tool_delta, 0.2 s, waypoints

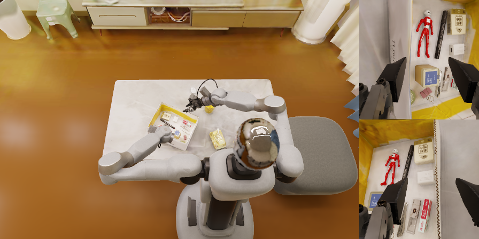R 37 1421 812, -69 72 10, 40 26 88, 59. L -111 1414 633, -6 88 47, 39 -41 82, 54. Camera 1584, 0 89 45, 100 0 0

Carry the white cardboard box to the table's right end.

R499499501500500500499 L497494499499499499501
